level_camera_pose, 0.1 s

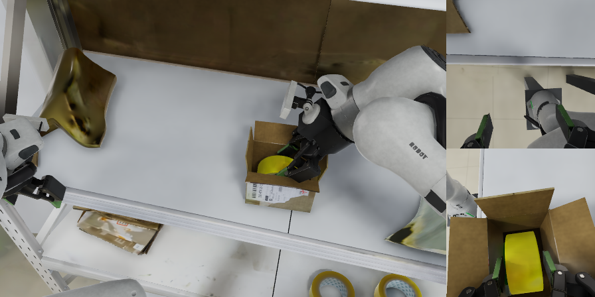R 121 627 528, -57 82 10, 17 0 99, 57. L -372 668 466, 4 97 23, 100 -2 -8, 88. Camera 1143, 0 74 67, 100 0 0
R530657382443582510517500599057 L407667366504597523600498492088

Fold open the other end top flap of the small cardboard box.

R530657382443582510517500599053 L412663369502599516600499493087
